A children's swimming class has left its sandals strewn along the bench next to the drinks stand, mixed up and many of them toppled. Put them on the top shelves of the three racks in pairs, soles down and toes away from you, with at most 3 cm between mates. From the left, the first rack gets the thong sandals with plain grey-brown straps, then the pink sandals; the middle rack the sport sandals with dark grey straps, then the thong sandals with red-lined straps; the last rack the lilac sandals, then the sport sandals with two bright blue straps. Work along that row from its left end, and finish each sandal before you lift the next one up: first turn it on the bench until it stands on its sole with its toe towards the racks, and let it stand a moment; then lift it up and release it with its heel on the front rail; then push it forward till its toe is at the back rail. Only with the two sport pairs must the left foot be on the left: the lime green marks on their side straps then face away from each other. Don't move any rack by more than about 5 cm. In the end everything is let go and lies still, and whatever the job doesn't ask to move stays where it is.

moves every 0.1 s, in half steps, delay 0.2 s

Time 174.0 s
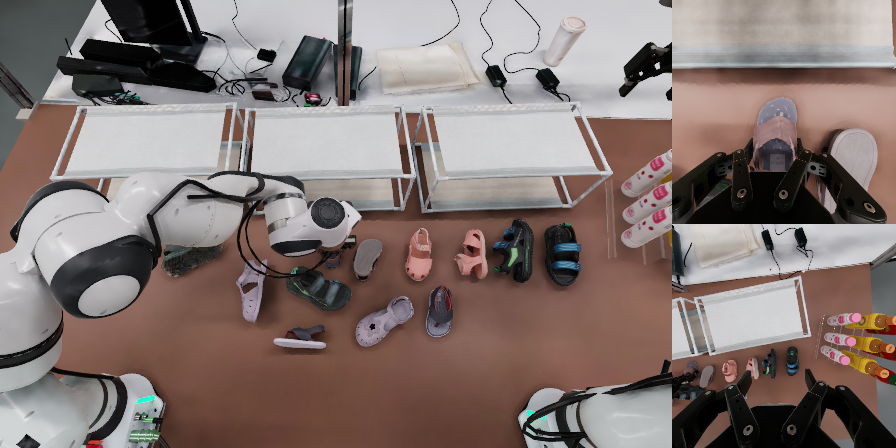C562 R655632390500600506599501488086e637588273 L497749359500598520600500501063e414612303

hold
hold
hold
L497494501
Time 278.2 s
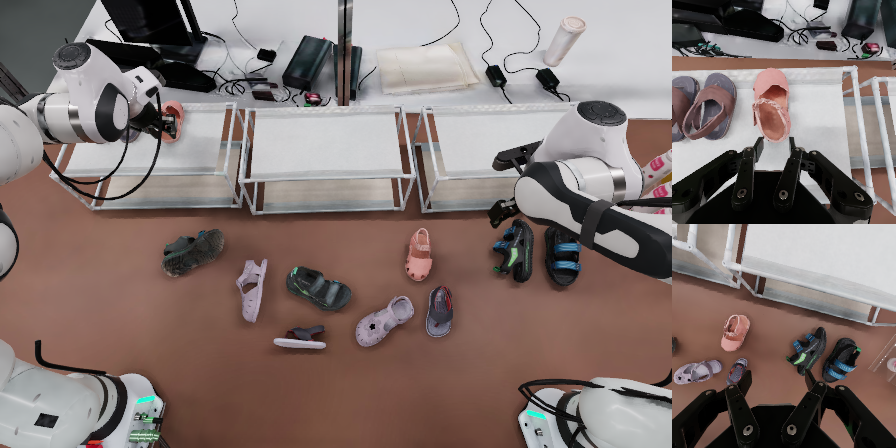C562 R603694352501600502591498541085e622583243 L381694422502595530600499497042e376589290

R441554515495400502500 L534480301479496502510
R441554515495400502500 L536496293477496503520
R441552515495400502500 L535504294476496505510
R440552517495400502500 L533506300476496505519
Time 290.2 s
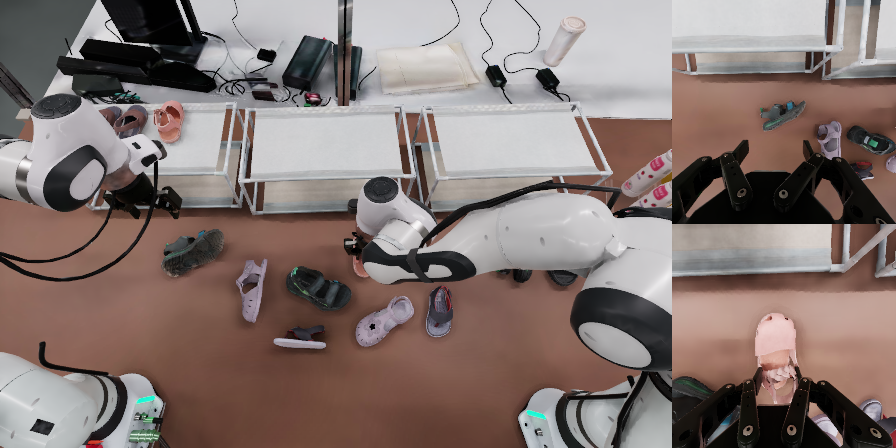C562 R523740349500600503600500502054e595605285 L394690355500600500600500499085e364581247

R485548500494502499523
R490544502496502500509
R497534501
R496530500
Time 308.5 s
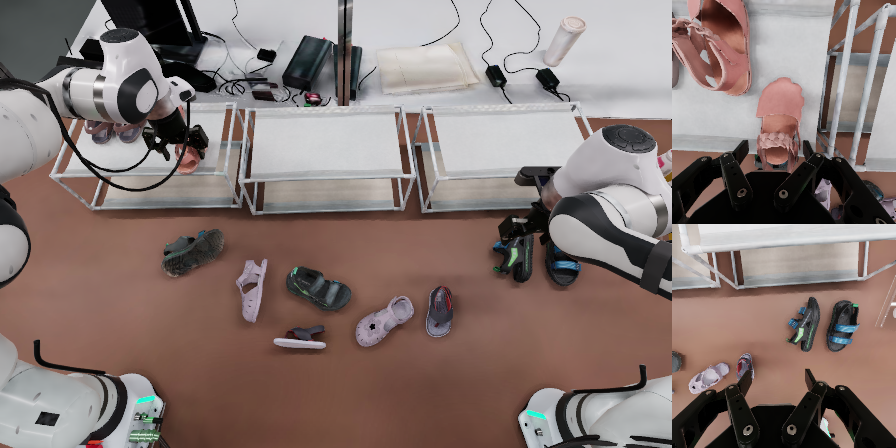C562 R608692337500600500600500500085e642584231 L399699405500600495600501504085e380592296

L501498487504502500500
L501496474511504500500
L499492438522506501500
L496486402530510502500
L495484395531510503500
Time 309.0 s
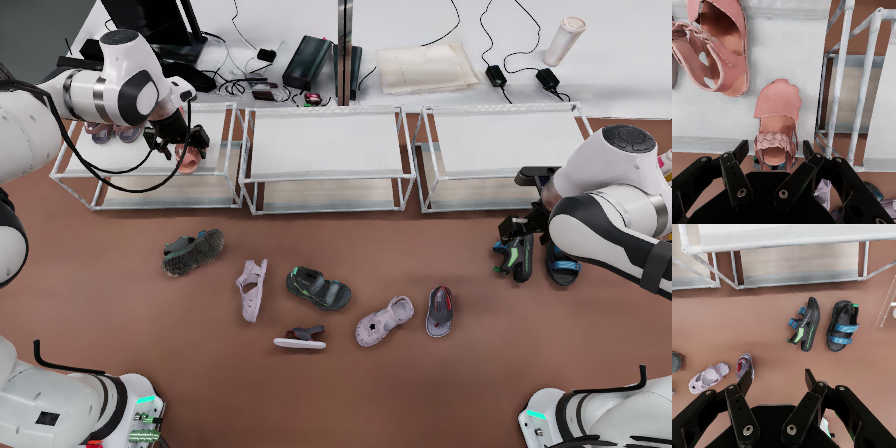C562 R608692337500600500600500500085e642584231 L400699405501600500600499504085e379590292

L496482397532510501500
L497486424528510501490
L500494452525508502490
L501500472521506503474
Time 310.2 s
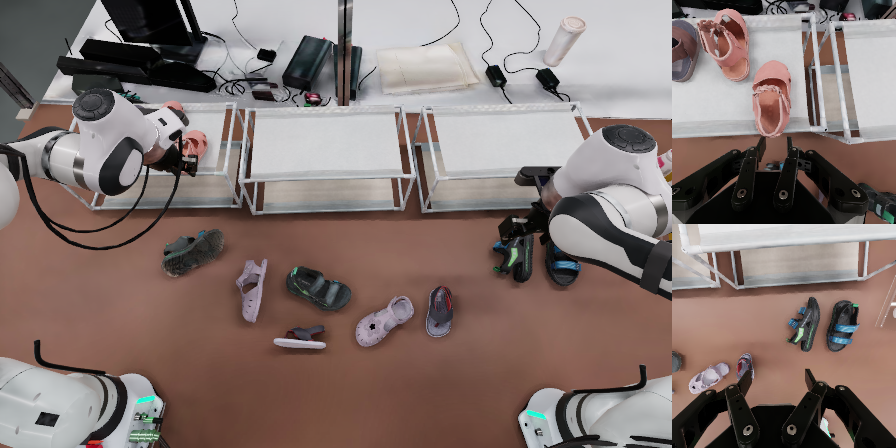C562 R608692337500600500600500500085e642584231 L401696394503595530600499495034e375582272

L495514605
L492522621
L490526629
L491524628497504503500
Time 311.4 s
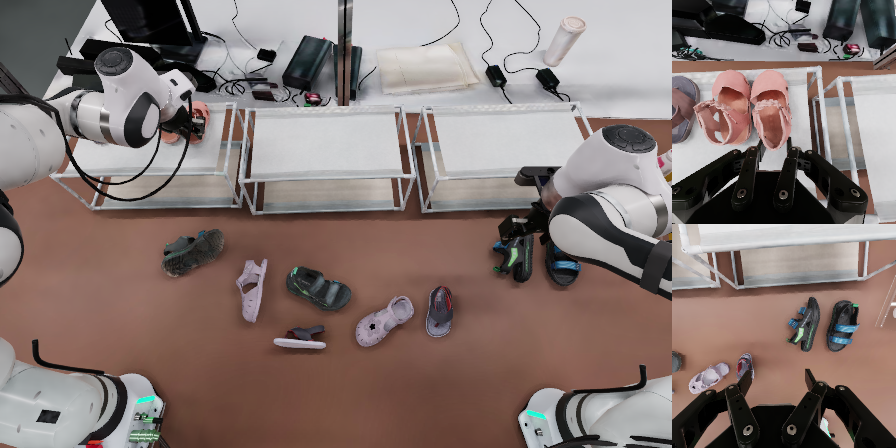C562 R608692337500600500600500500085e642584231 L400697426502594533600500496033e379591295

L498508510495504502500
L498510510495504502500
L498510510495504502500
L498510510
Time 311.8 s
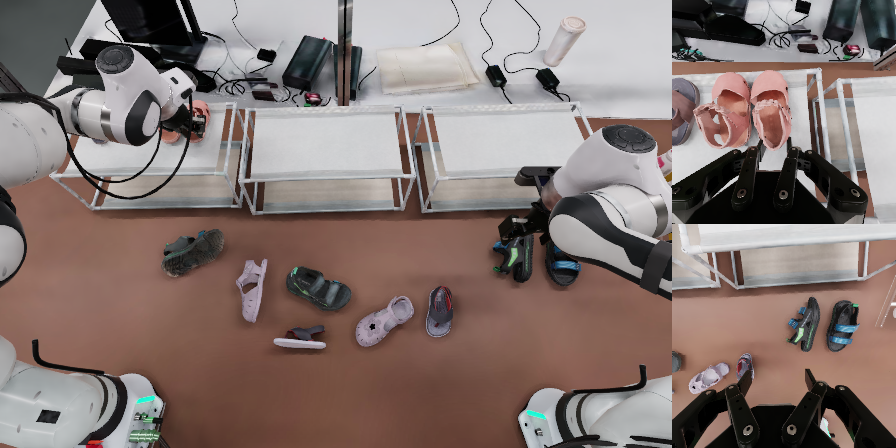C562 R608692337500600500600500500085e642584231 L400697426502595532600500495033e379592296

L498508510
L499506506
hold
L503498497
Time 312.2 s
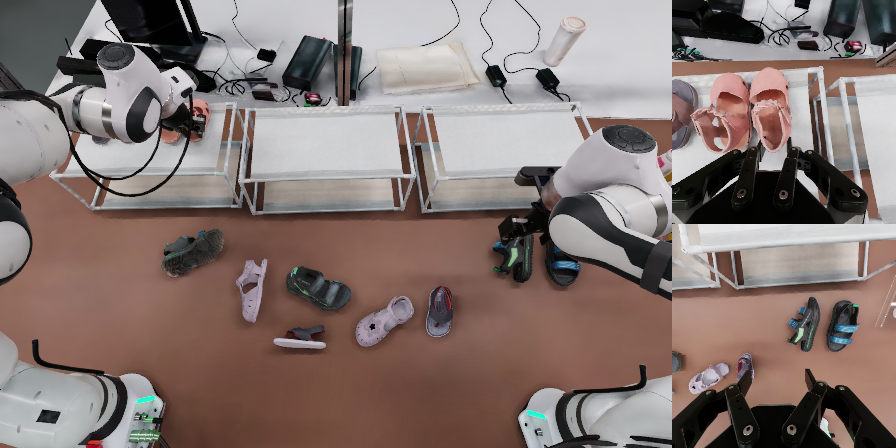C562 R608692337500600500600500500085e642584231 L399699428501595530600500494033e380593298

L503496497
L502496496
L500496496
L500498496
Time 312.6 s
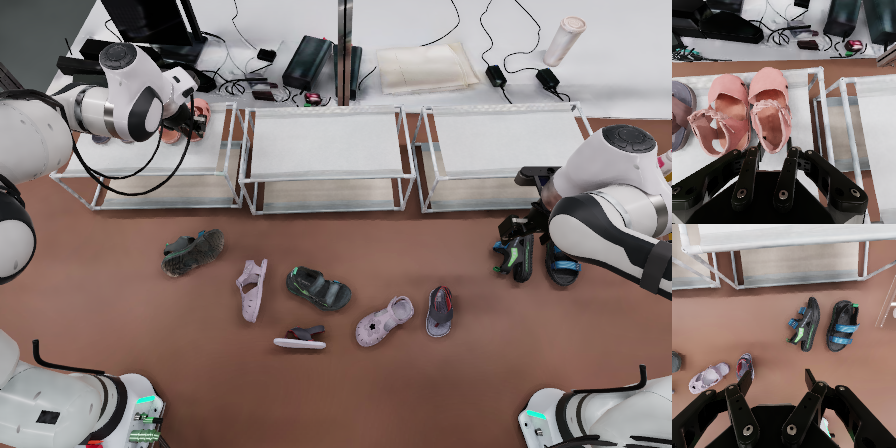C562 R608692337500600500600500500085e642584231 L400699428501595530600501494033e380593299

L500498496
L500498496
L500498496
L500498496
L500498496
L500498496
L500498496
L500498496
L500498496
L500498496
L500500496
L500500496
L500502496
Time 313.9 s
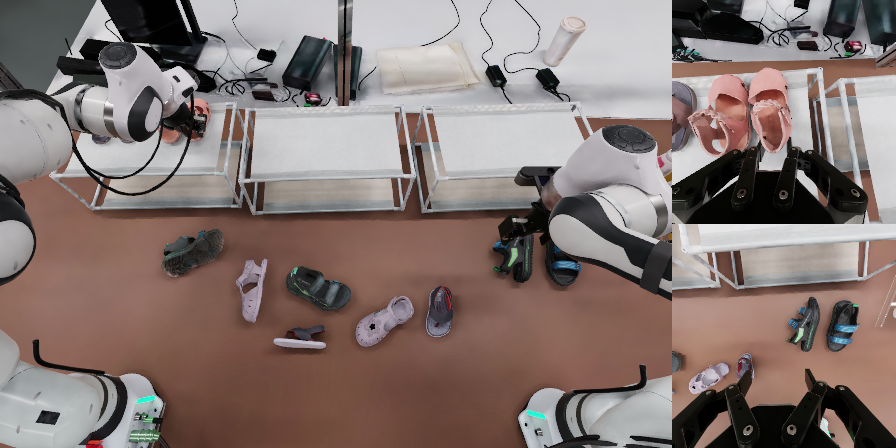C562 R608692337500600500600500500085e642584231 L400698428501595531600501494033e380593298

L500502496
L499500493
L500500491
L500492480501500498507
L500486470501500498507
L502466446501496498508
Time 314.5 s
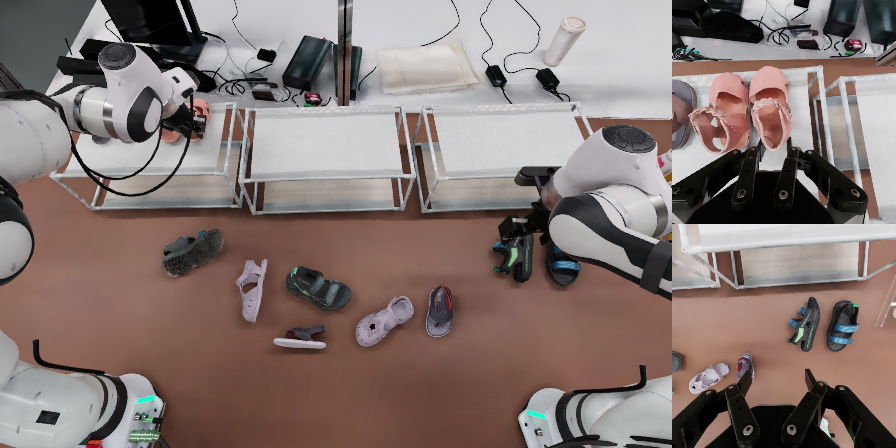C562 R608692337500600500600500500085e642584231 L400699427501595530600501494033e380592297

L504448427500494500500
L509450412498474499500
L512458405495458502500
L515482408492436503491
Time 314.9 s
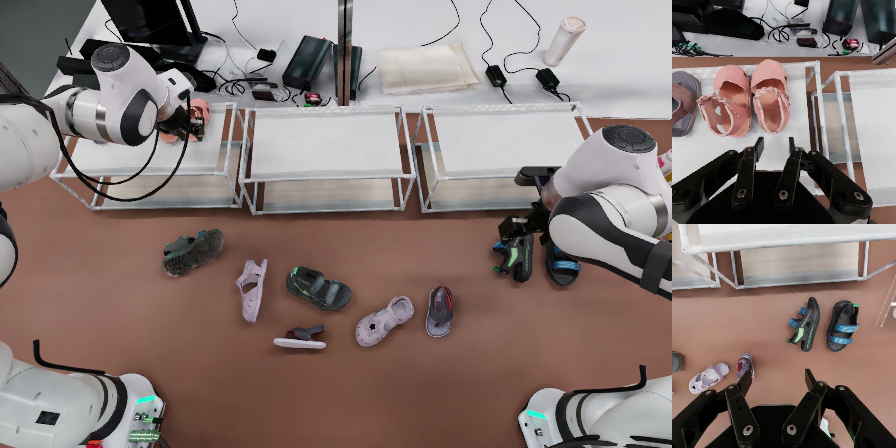C562 R608692337500600500600500500085e642584231 L401694419502596529600499498041e379589290

L517500418490422502491
L519514428489412500486
L518520436489408500495
L516520439492408499490
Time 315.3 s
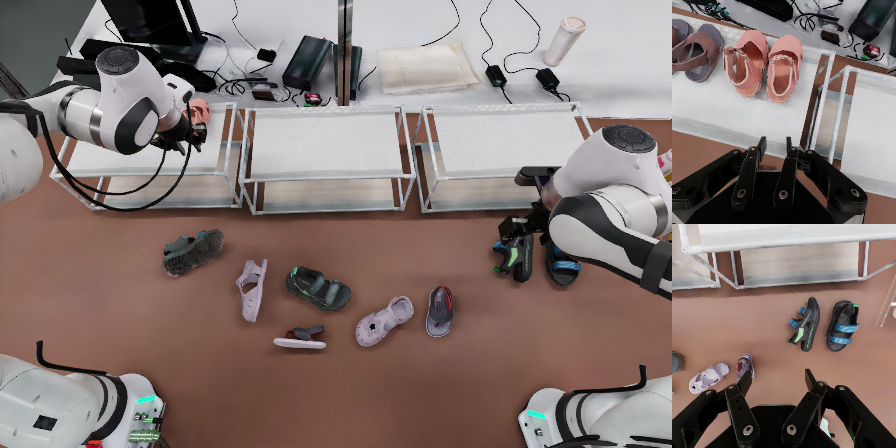C562 R608692337500600500600500500085e642584231 L405691403494597521593498536032e379585282

L515518441492408499495
L515516441493406497490
L518514440494406495495
L523514438495406491490
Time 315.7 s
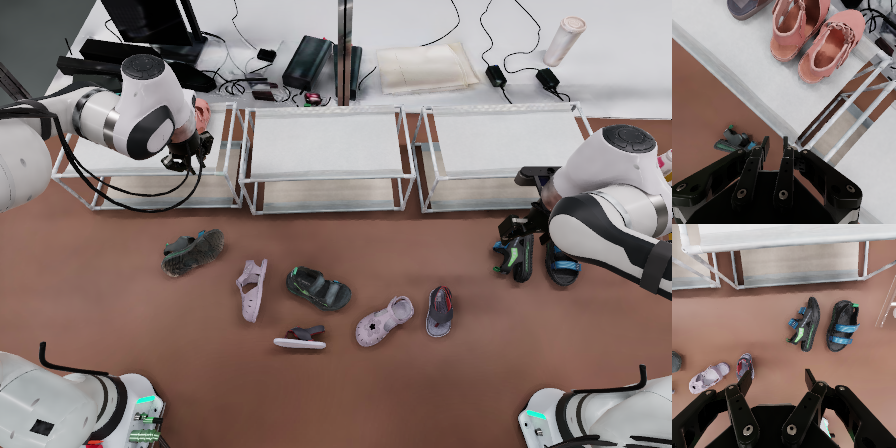C562 R608692337500600500600500500085e642584231 L409695393488599510565500576022e380585280

L527514435496406489495
L529526434499406488491
L530538432501408487495
L529562434503410488491
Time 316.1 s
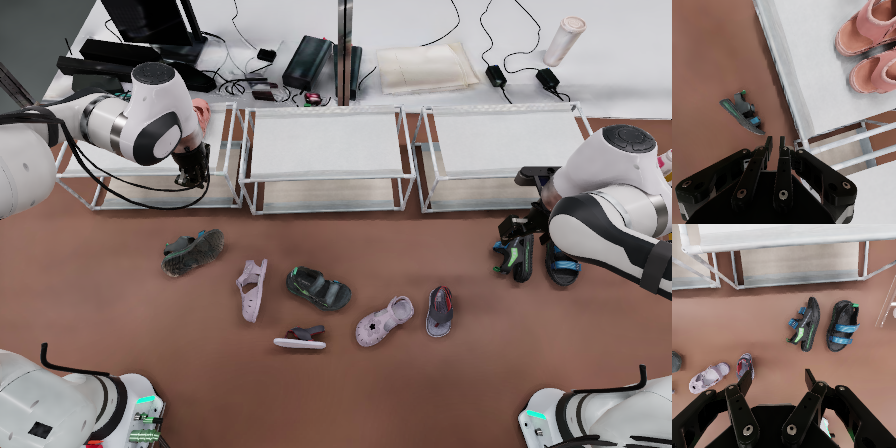C562 R608692337500600500600500500085e642584231 L413699383490600501520501598012e380584279

L531580440506414487495
L527588449508424488493
L525590459509434491500
L520568474508452493500
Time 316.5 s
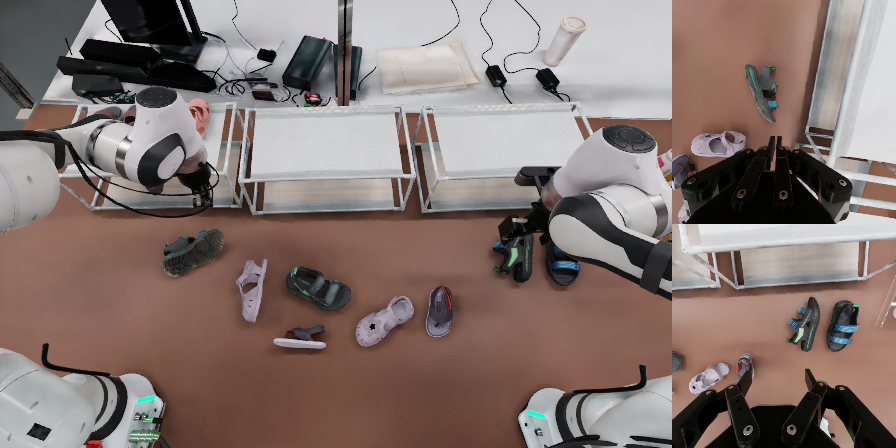C562 R608692337500600500600500500085e642584231 L417709372496600497475502597003e380584277

L518550488507466494500
L516528503506480496500
L514514513506490496500
L514508517505496498499
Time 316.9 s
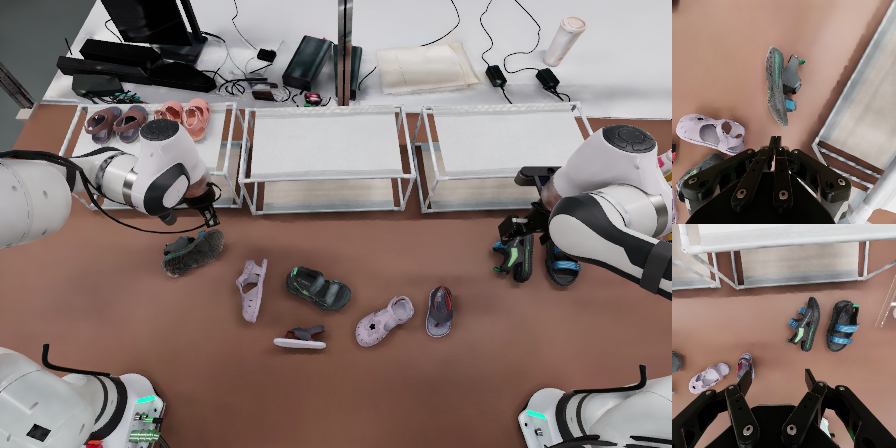C562 R608692337500600500600500500085e642584231 L418718366499600498455502589001e380584277

L513506519505498498499
L513504519
L513504519
L511506516
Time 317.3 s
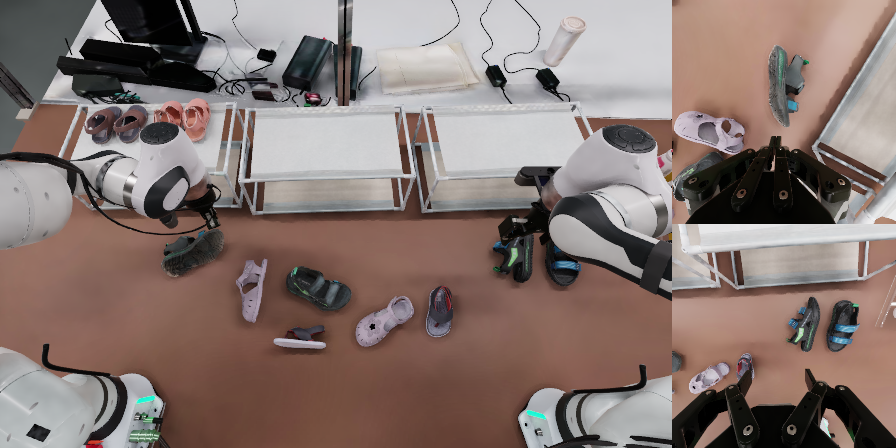C562 R608692337500600500600500500085e642584231 L419718366499600498454501589001e381584277

L506508511
L502506510
L499504508
L497500507
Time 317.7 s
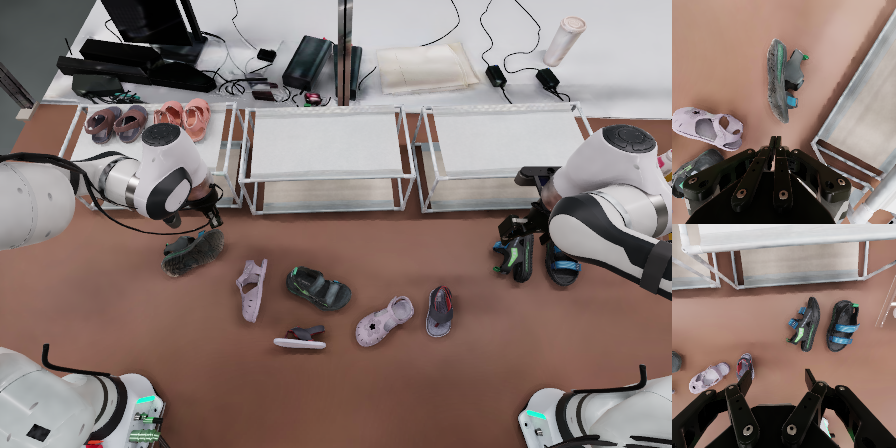C562 R608692337500600500600500500085e642584231 L420719367500600500454500589001e381584277

L499496508
L499496506
L501498503
hold
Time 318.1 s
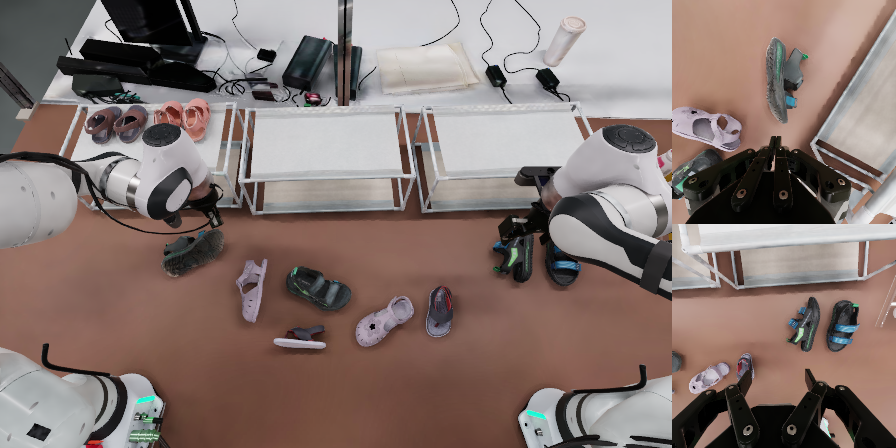C562 R608692337500600500600500500085e642584231 L420719368500600500453500588001e381584278

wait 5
L496498498499508502499
L492498499499516502499
L486498498499538502514
L479498497501556503506
L473498497503574503513
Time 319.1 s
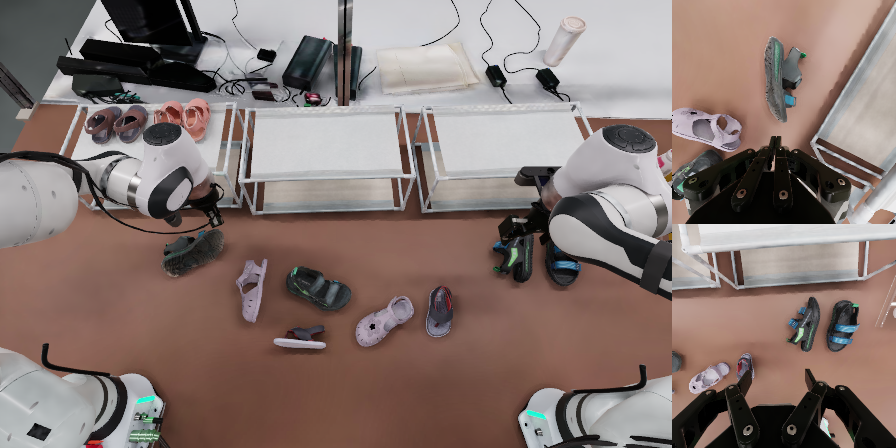C562 R608692337500600500600500500085e642584231 L420719368500600500459500591001e381584278

L468498494503588503500
L465498491505596504515
L460498487505600504508
L459496484506600505515
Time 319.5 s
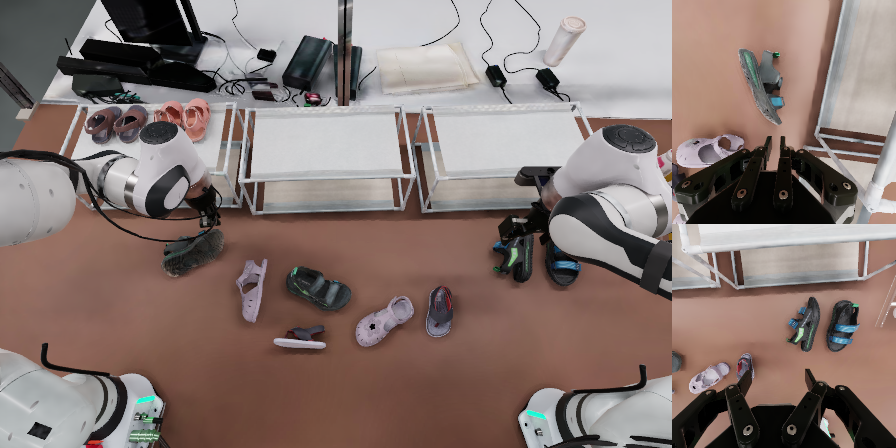C562 R608692337500600500600500500085e642584231 L417719369500600501499499600014e381584278

L459494484509600504507
L462490483511602500514
L460488482512602499508
L458488481512602499514
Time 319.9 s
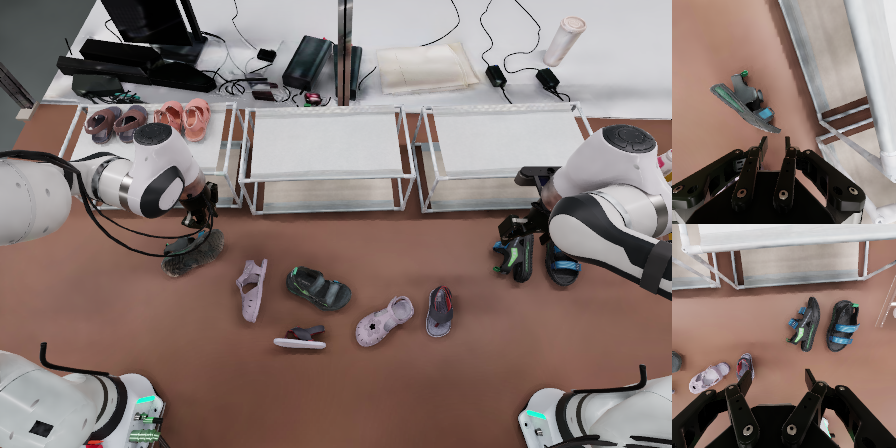C562 R608692337500600500600500500085e642584231 L413721369499600501548499587029e380584278

L459486479511600496508
L461486478511600496514
L465488480510598493508
L468490479512598492515
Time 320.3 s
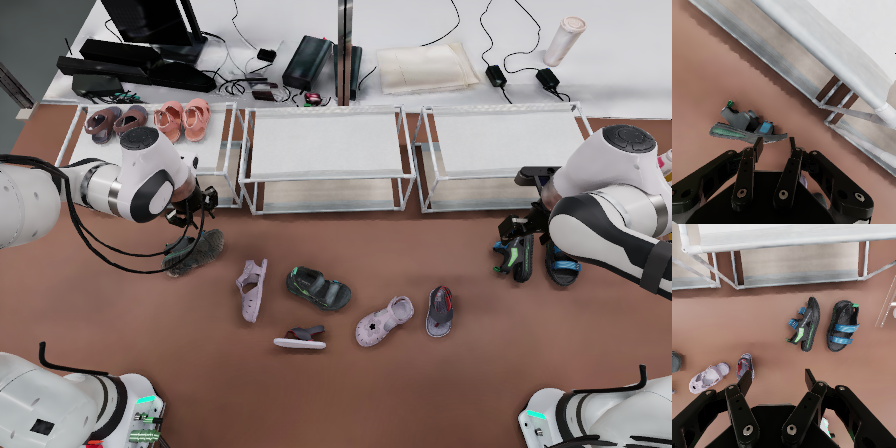C562 R608692337500600500600500500085e642584231 L408720369501600504586497550043e378583276

L467490481514598489508
L468494479516596483514
L470494480518590480507
L476494480516566483507
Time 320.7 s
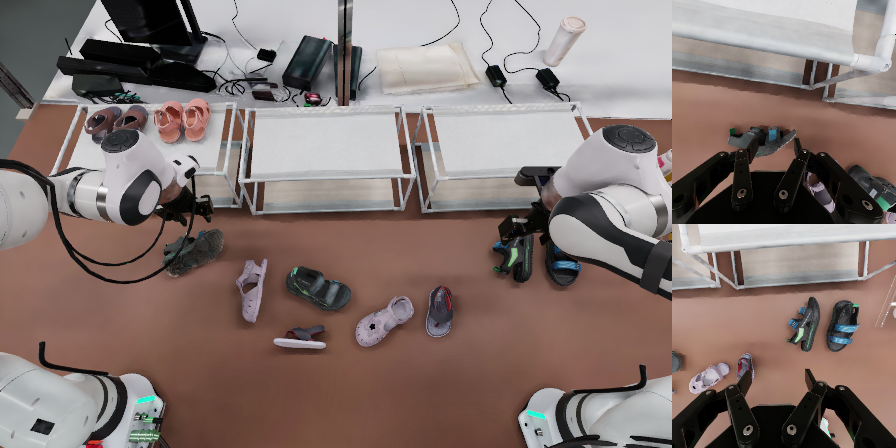C562 R608692337500600500600500500085e642584231 L404721368508600505600492501058e376583274

L479494479515562481507
L487492481514548484507
L487494481513556480507
L491494481510544483500
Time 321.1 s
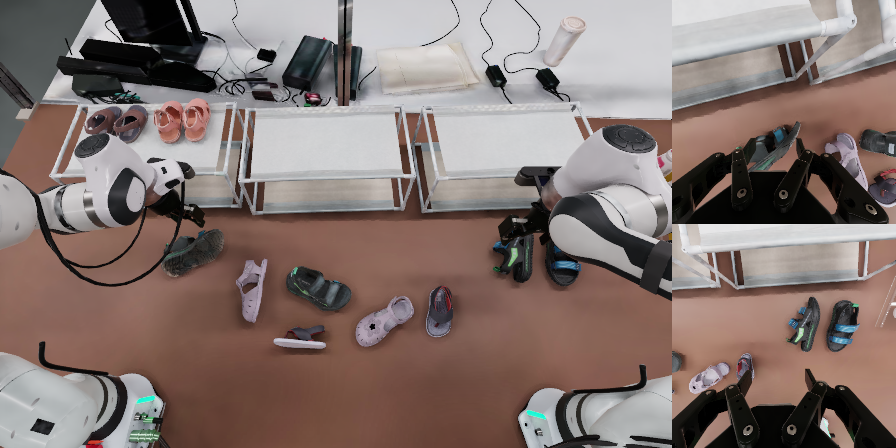C562 R608692337500600500600500500085e642584231 L400721368520598505593483467071e374583274

L488498477507558475507
L486502478505572469507
L486504483504578467511
L480506495503576469505
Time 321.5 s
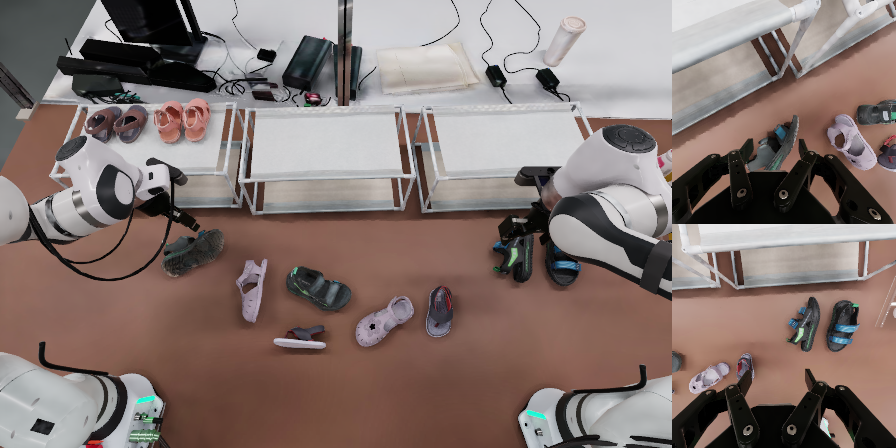C562 R608692337500600500600500500085e642584231 L398722366531595501577475441078e373583275

L483508503502556477506
L488510508498540484500
L496510509500522491500
L499506506501512494500
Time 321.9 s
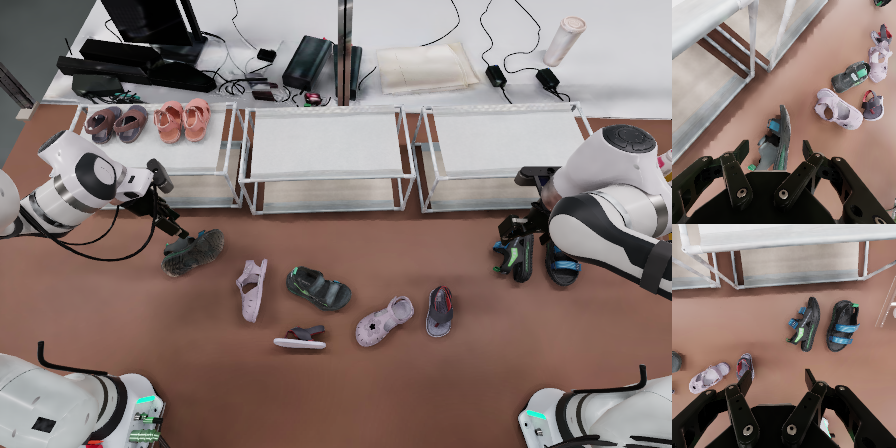C562 R608692337500600500600500500085e642584231 L395722364542590489550467420084e373584280

L501502503502506496500
L500500500
hold
hold
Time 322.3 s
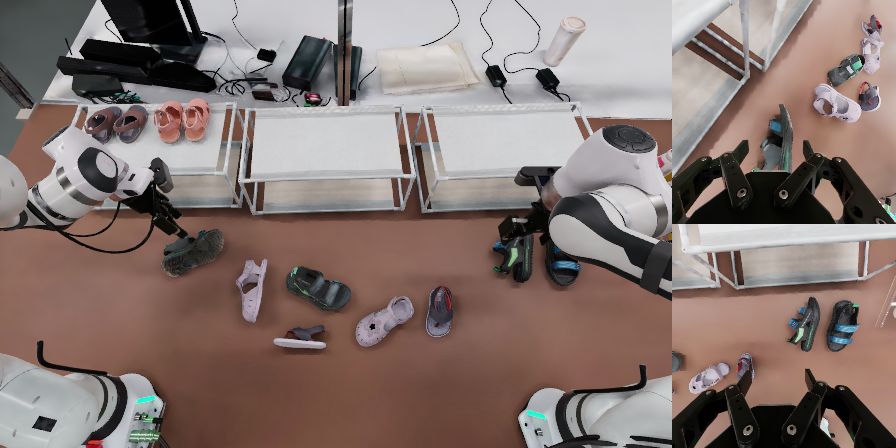C562 R608692337500600500600500500085e642584231 L395723365542590487545466417085e374585283

hold
hold
hold
hold
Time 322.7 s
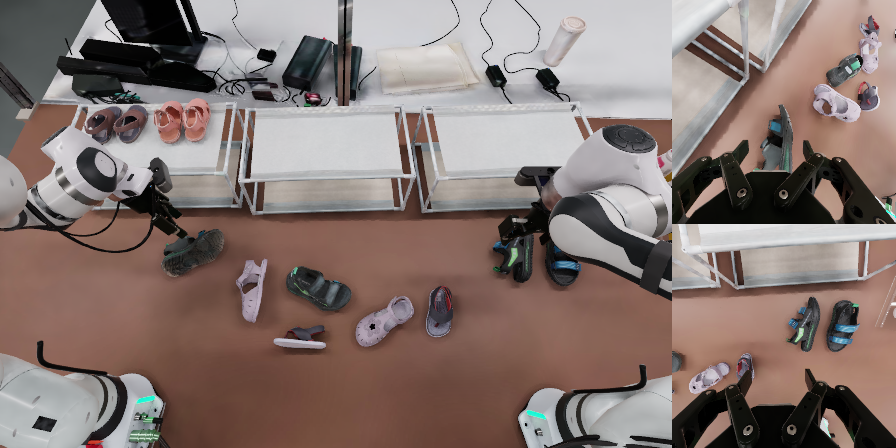C562 R608692337500600500600500500085e642584231 L395723365544589487544466417085e374585283

hold
L503500497
hold
hold
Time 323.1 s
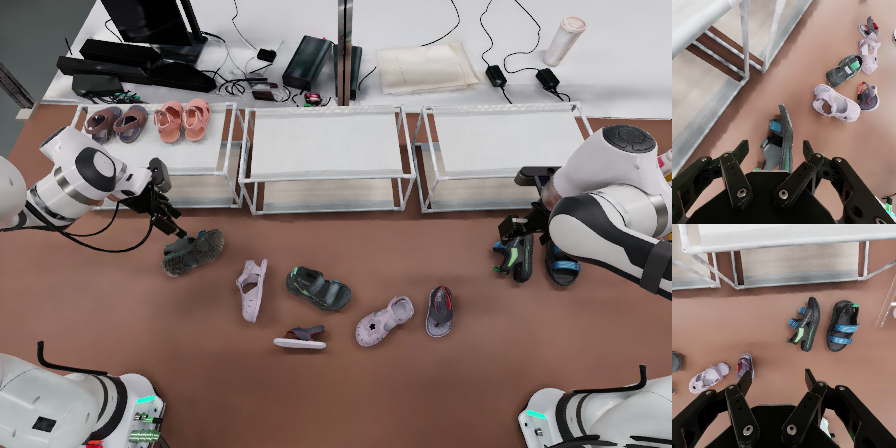C562 R608692337500600500600500500085e642584231 L395723365544589487544466417085e374585283

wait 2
L494502495498496499500
L486506492496494498500
L479518484494488499500
L473530477492486499500
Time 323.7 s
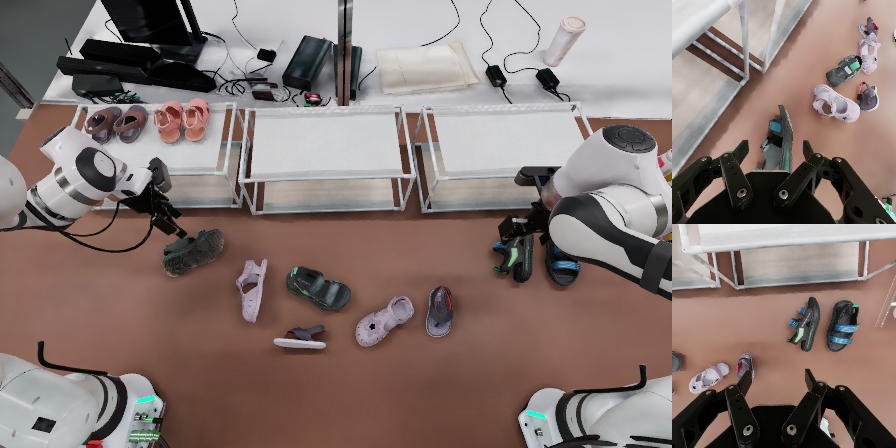C562 R608692337500600500600500500085e642584231 L395723365544589487545466417085e374585283

L489556475494486499500
L508576477496490500500
L521590483498494504500
L530596487
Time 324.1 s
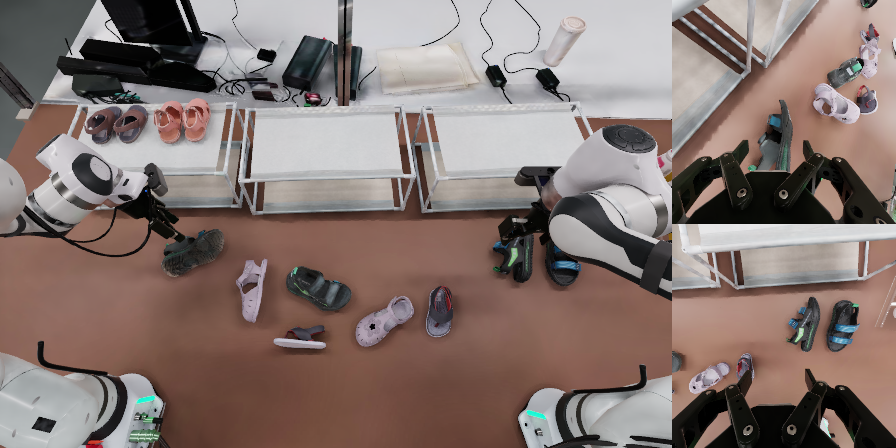C562 R608692337500600500600500500085e642584231 L394727362547587487549462422085e374586286

L530584492
L525568494
L516546498
L508528501
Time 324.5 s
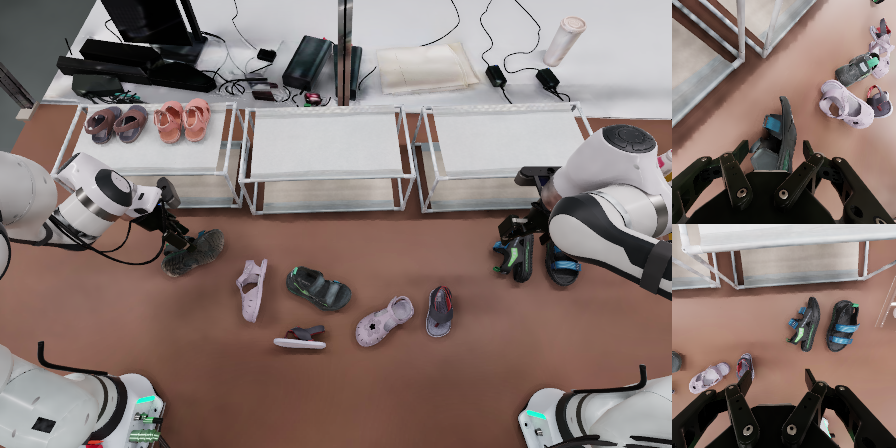C562 R608692337500600500600500500085e642584231 L398739359546588487551461423085e378589292

L504516506
L503508508
L502506510
L502506510
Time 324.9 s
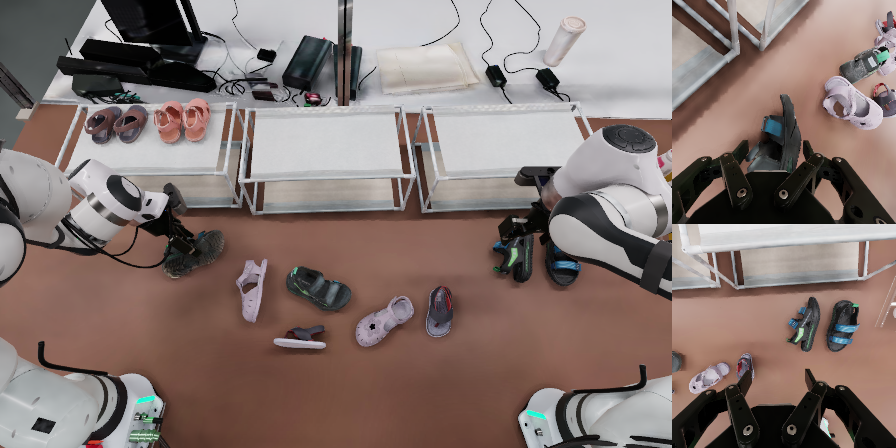C562 R608692337500600500600500500085e642584231 L399742359546588486551461423085e379591294

L502506510504502502460
L501506507502502501460
L500506504500502500460
L498506499500500500460
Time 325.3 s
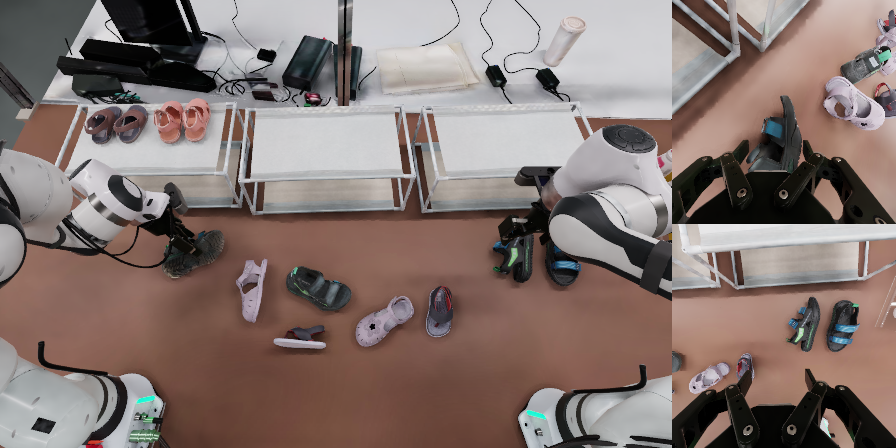C562 R608692337500600500600500500085e642584231 L400742360545588487551463422070e379591294

L498506499500500500460
L498506499500500500460
L498506499
L498506499
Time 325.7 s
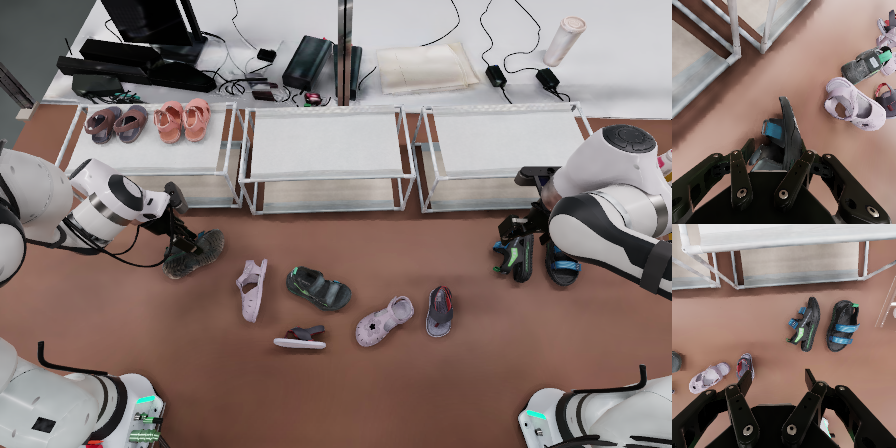C562 R608692337500600500600500500085e642584231 L400742360546588487551463422069e379591294

L498506499
L498506499
L498500499
L498494499
L496482500501494503490
L495468502503488503490
L487462510511466509490
L480458515518444514490
L481456509521424521490
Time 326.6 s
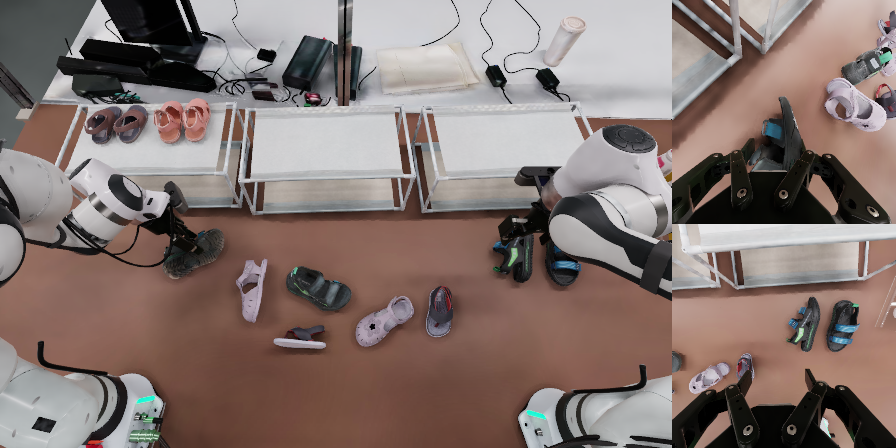C562 R608692337500600500600500500085e642584231 L399742362544589491555465424068e379590293

L481454498522414523490
L483454494523408528490
L477458496521406531460
L477464498516410533460
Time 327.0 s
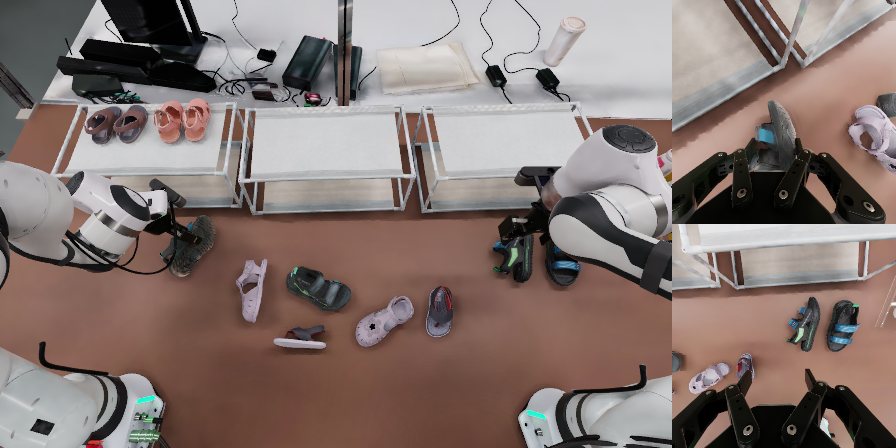C562 R608692337500600500600500500085e642584231 L394739367530594518585483450050e381588287

L479470502513414534460
L486476502510430542467
L486478507509436554468e751566375
L496474514509448572469e809614338
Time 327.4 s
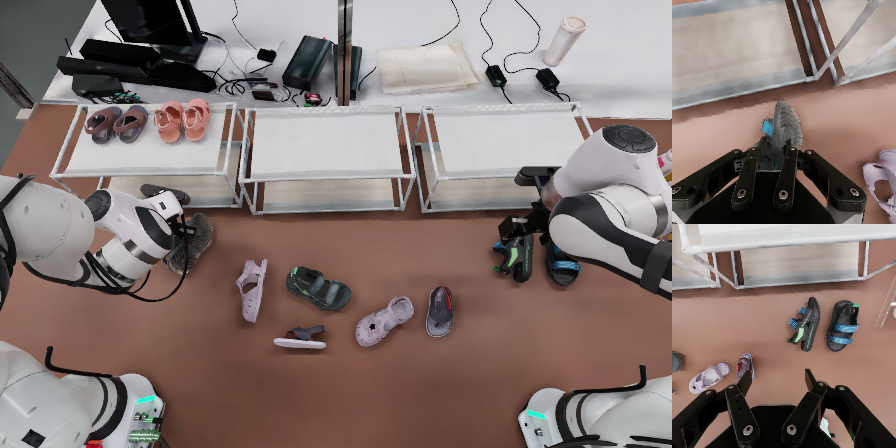C562 R608692337500600500600500500085e642584231 L392737367508595529598497481031e386587283

L502474516508456589469e851664304
L506474516507462606490e871714278
L511472514507468621490e875760258
L500500500500500500490
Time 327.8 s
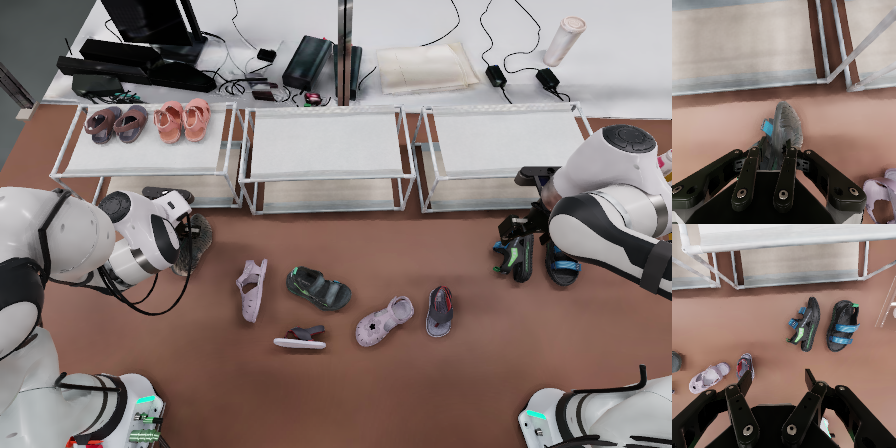C562 R608692337500600500600500500085e642584231 L393738367497595530600505494030e396588280

L500500500500500500490
L500490496
L490490493
L491492491e498494486
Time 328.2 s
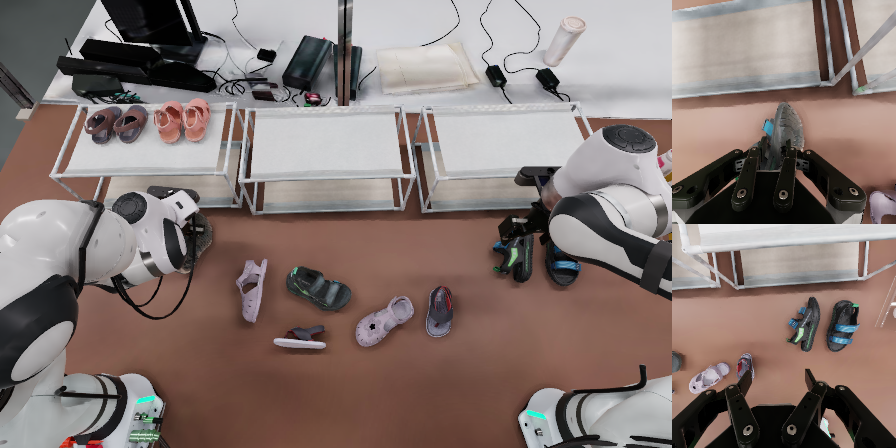C562 R608692337500600500600500500085e642584231 L393737368493595532599509495030e403590278

L492498488
L495500487496498498525
L499502488496498498525
L499500488496498498525
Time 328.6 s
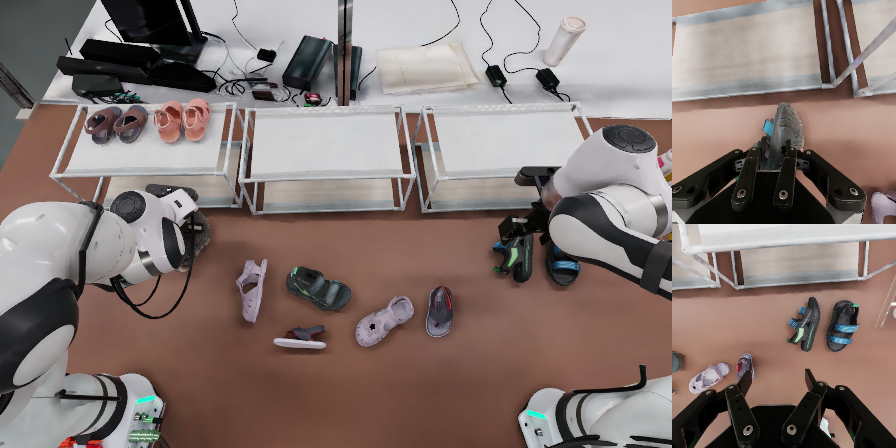C562 R608692337500600500600500500085e642584231 L392736369492594532599510495030e403590277

L499500488496498498518
L499502488496500498505
L500502489
L500500500500500500500
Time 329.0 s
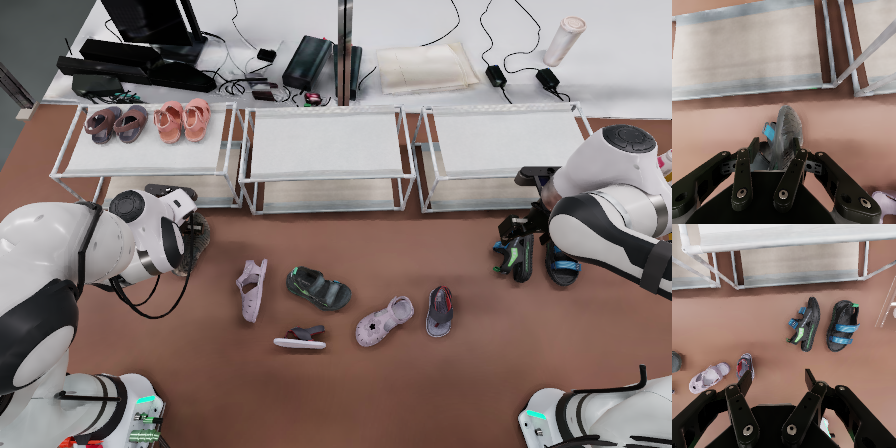C562 R608692337500600500600500500085e642584231 L392736368492595531599510495055e403590276

L500500500
hold
hold
L502494501
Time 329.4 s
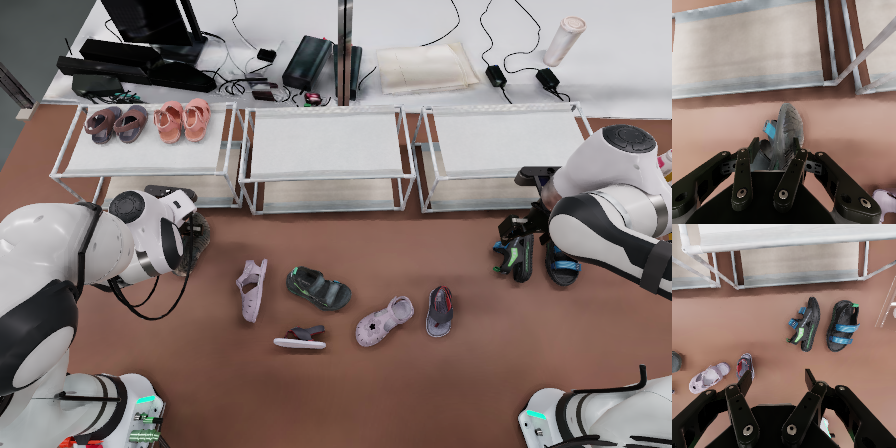C562 R608692337500600500600500500085e642584231 L391736368492595531599510495055e403590275

L503488499
L503472493
L507458485
L509442475499502497500
L512430468498502495500
L509424460495504491516
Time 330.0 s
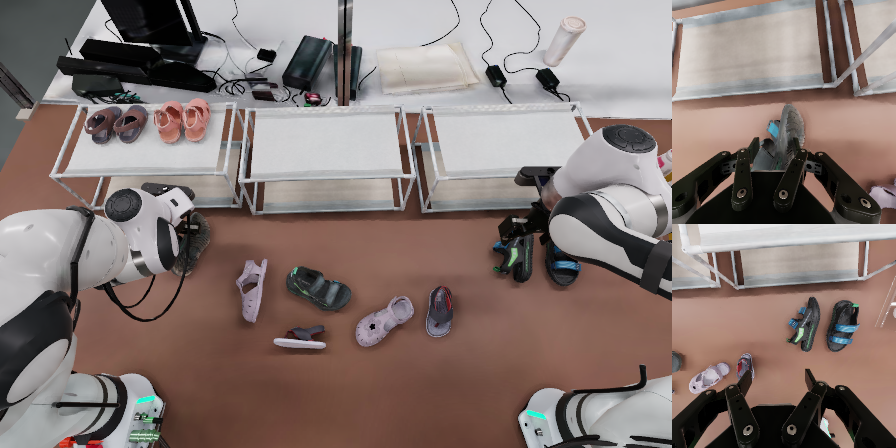C562 R608692337500600500600500500085e642584231 L391731367492595531599510495055e402588269

L504416458495504491516
L497414463497506492526e530516360
L496414470499506493513
L496428480502506495514
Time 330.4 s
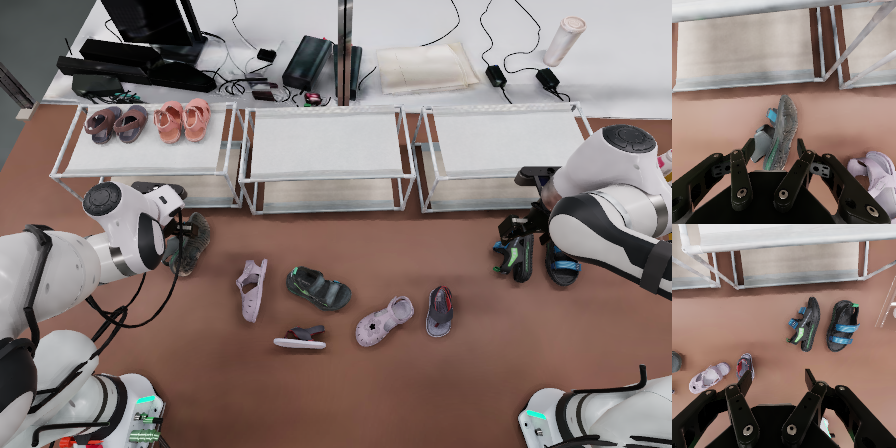C562 R608692337500600500600500500085e642584231 L392722359499597525600503494071e401586254

L498442490506506496500
L500460500507506499500
L503474503505504498500
L505482509505504498500
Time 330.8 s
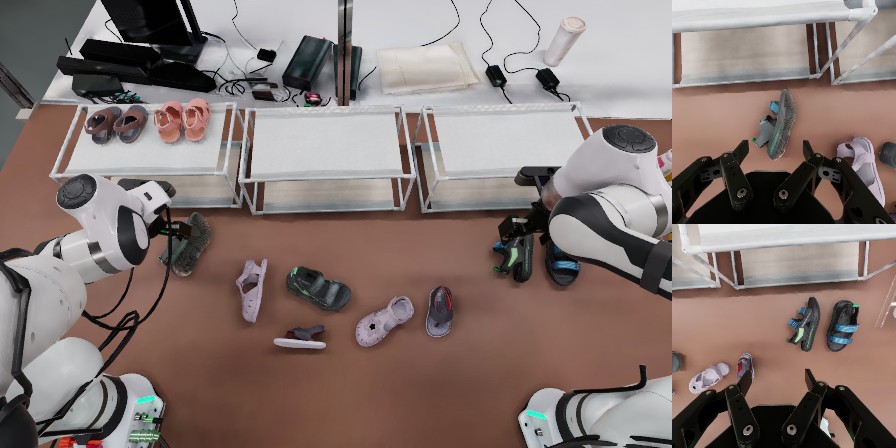C562 R608692337500600500600500500085e642584231 L391715355501597524600501493085e404588242

L506484511505504498500
L506486511506504496500
L506486511506504496500
L506486511505504498500
